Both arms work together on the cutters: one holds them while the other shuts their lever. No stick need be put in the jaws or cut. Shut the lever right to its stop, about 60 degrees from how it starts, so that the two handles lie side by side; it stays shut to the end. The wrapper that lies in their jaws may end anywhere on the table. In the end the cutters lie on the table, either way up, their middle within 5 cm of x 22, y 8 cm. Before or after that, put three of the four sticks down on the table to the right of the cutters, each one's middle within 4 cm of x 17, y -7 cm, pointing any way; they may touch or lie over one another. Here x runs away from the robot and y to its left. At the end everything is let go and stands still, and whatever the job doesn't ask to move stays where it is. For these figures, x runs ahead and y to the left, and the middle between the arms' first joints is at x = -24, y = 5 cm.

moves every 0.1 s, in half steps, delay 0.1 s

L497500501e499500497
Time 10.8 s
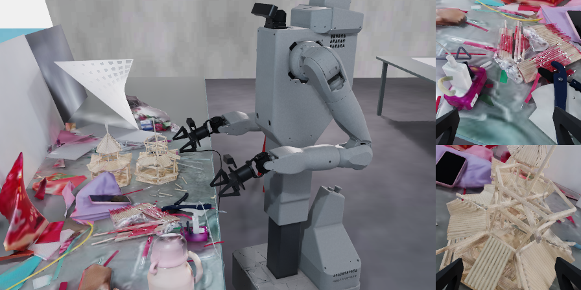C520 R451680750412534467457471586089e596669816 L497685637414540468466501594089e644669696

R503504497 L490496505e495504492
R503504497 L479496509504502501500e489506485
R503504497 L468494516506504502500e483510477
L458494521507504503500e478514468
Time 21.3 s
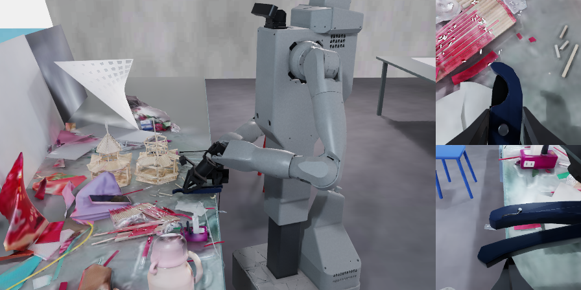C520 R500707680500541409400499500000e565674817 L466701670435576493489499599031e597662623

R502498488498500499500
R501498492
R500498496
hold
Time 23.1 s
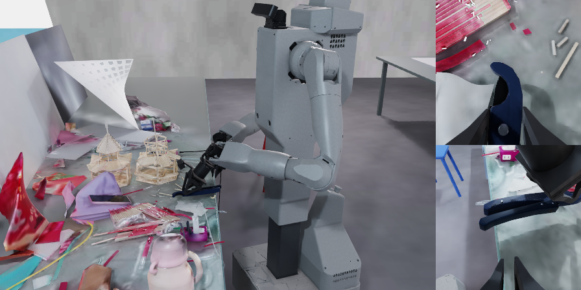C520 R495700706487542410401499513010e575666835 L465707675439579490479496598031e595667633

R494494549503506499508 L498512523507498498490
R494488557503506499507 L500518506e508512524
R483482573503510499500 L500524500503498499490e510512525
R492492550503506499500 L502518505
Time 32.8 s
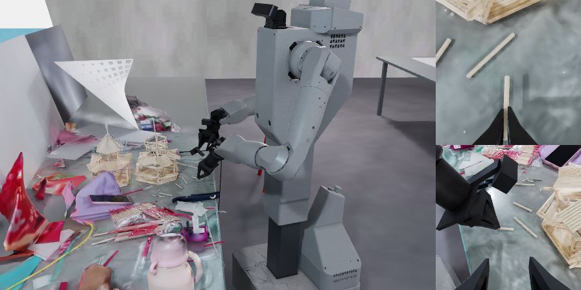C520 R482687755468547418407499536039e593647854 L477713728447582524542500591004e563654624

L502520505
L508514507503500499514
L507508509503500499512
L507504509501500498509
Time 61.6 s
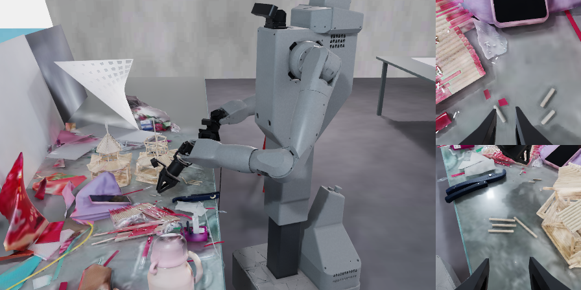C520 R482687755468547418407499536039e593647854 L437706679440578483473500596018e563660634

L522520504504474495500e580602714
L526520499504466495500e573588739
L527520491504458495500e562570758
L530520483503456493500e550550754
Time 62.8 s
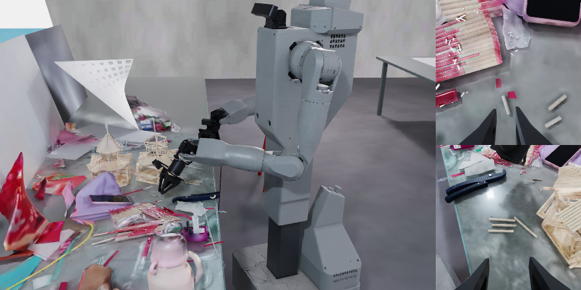C520 R482687755468547418407499536039e593647854 L440708678447579470449499586018e576677684

L500500496
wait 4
L496518499501504498506
L492536499501510496506
L493540495499506497500
L495534496
L497522503e499500515
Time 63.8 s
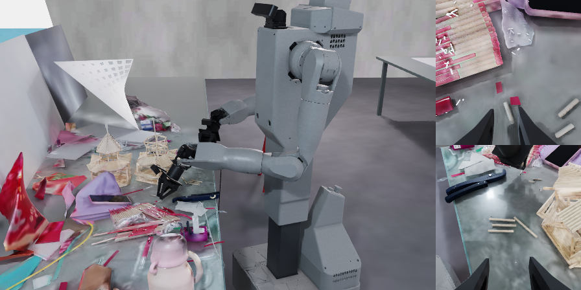C520 R482687755468547418407499536039e593647854 L439713676447580471452499588022e575677681

L495514507e500500517
L499512508
L501512513
L502512511
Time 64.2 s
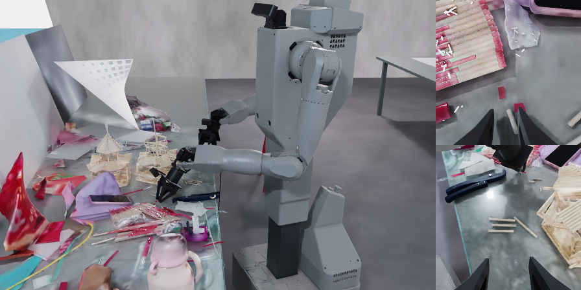C520 R482687755468547418407499536039e593647854 L438716675447579471452500588022e575677682

L502512511
L502510511
L501510509
L503510510503502499487e503500514
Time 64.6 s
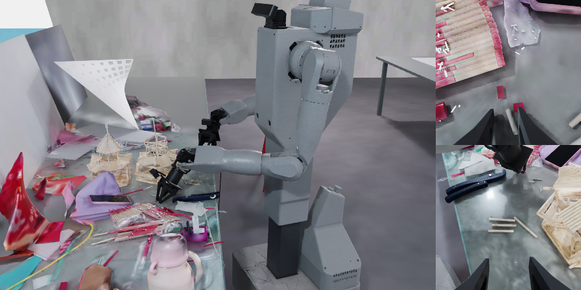C520 R482687755468547418407499536039e593647854 L438717675447579471452500588023e575677682

L503510510503502499487e503500516
L503510514503500499493
L503508514
L503508514
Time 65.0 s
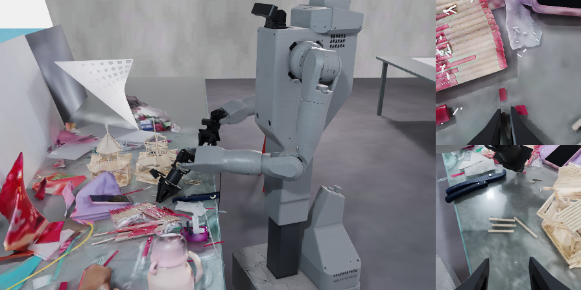C520 R482687755468547418407499536039e593647854 L437717674446579470452501588009e575677683

L503508514
L502508511503502499491
L502508511503502499491
L501508513
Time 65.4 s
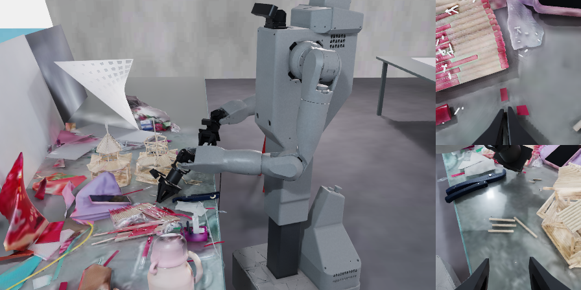C520 R482687755468547418407499536039e593647854 L438717674447579469451501587004e575677684

L502506511
L502506511
L502488511
L502472511
L500472506
L497480490
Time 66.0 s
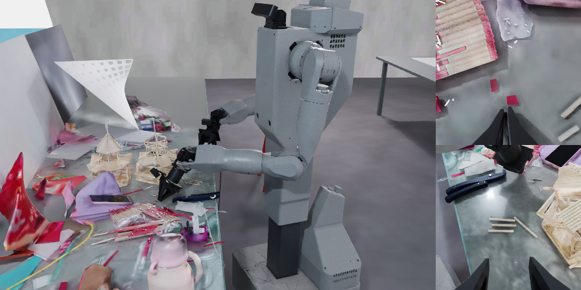C520 R482687755468547418407499536039e593647854 L438717677447581473453499588004e575677684

L497486484
L498488482
L496486482496498500497
L496486482496498500497
L496490488
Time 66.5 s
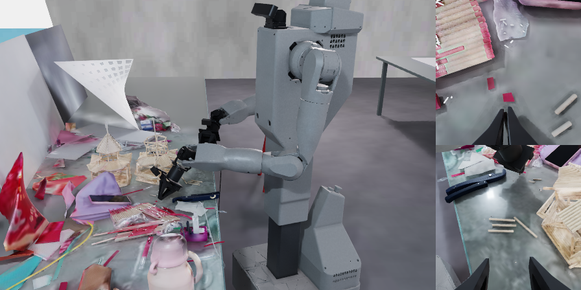C520 R482687755468547418407499536039e593647854 L438715678447581473454499589004e575677685

L497492490
L498494495
L498496495
hold
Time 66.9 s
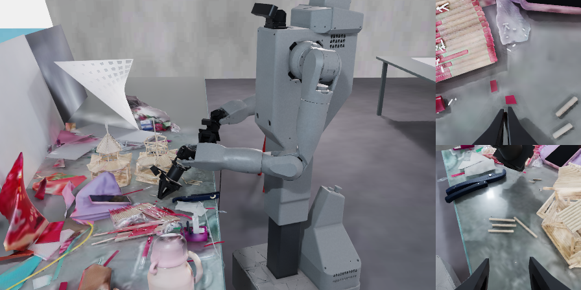C520 R482687755468547418407499536039e593647854 L438714678447580473453499588004e575677685

hold
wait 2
L501502515500516500497
L499504532500532500497
L501504532498538499497
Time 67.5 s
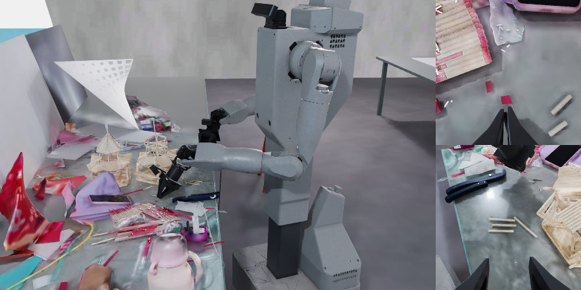C520 R482687755468547418407499536039e593647854 L438714680445580477460498591004e575677683

L500504522497536497497
L499506515496528499497
L497508509498520499497e491490433
L500514506500510500497e492490448
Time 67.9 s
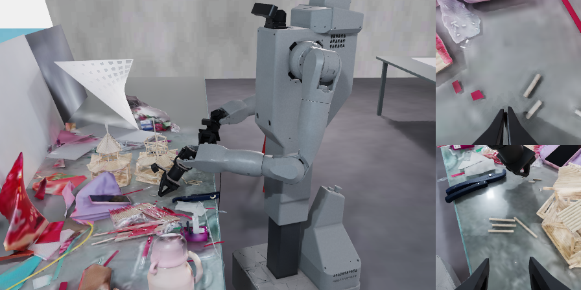C520 R482687755468547418407499536039e593647854 L438715686442581490482499598004e575676671

L498514495
L499510487497498501514
L503506499498500499509
L502502501500500500506
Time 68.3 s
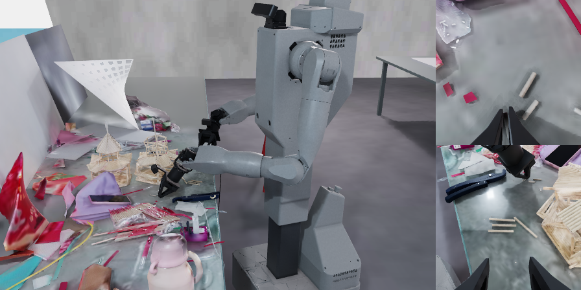C520 R482687755468547418407499536039e593647854 L437717687441581492485499599009e574675666

hold
L501504503
L501504503
L504480501
L506458502500502500500
L526442512500510504508e517496459
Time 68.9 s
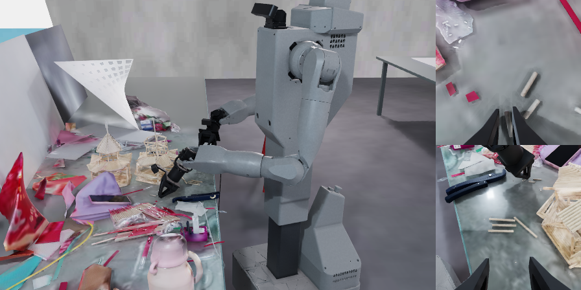C520 R482687755468547418407499536039e593647854 L438715686441581491485500599012e575675665

L544438519502514507508e534496438
L566440512497520507515
L574440506497520509512
L579440517498522510517
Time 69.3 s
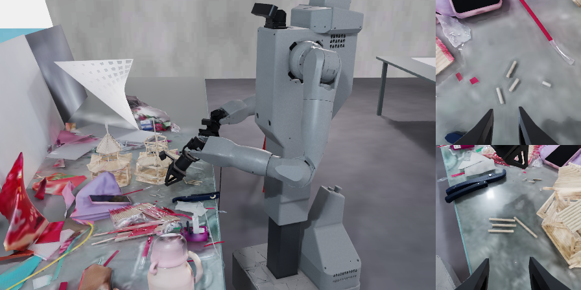C520 R482687755468547418407499536039e593647854 L446701690436577498495499600026e581674655

L582444526499524508512e548474405
L550470514499514504506e523478427
L519486494499506502500e505484457
L496490482
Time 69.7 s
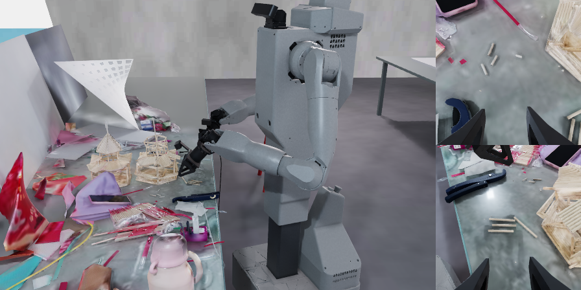C520 R482687755468547418407499536039e593647854 L459693695434575506508499600039e590672643

L495494496
L499498504
L499498504
L499498504
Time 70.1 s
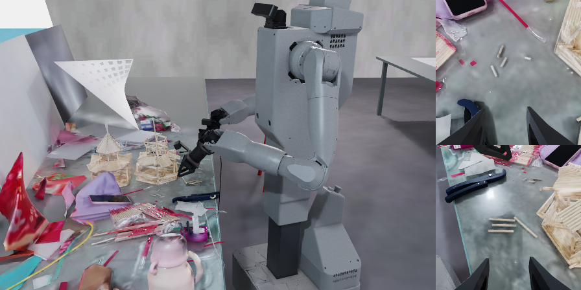C520 R482687755468547418407499536039e593647854 L458692693433574505507500600039e590671642

hold
hold
hold
hold
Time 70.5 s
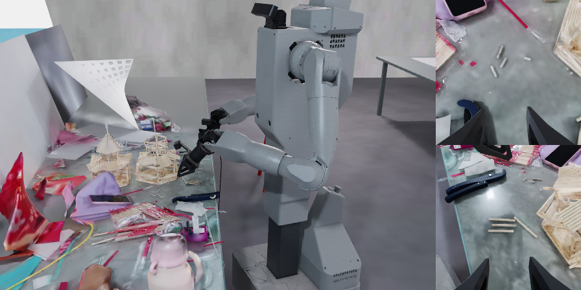C520 R482687755468547418407499536039e593647854 L458692693433574505507500600039e590671642

hold
hold
hold
hold
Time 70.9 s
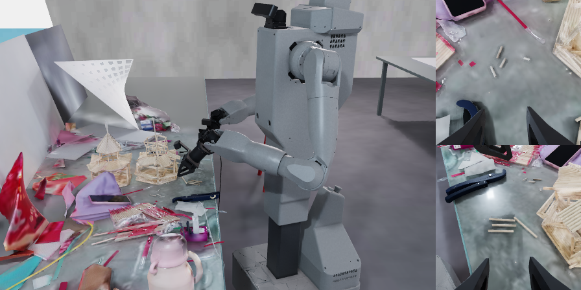C520 R482687755468547418407499536039e593647854 L458692693433574505508500600039e590671642

hold
hold
hold
hold
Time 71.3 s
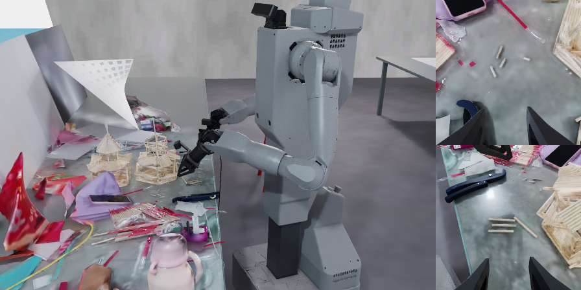C520 R482687755468547418407499536039e593647854 L458692693433574505508500600039e590671642

done
